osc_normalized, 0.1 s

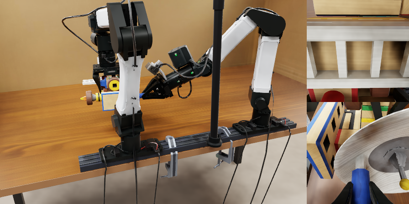R 151 155 143, 9 91 -42, 99 -10 -1, 17. L 193 273 167, -3 -1 -100, -13 -99 2, 63. Camera -722 420 517, 87 -30 -40, -33 -95 -1

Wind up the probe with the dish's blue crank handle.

[0.066, -0.001, -0.004, 0.019, -0.005, 0.009, 1.00, -0.004, 0.010, -0.005, 0.013, 0.007, -0.004, 0.53]
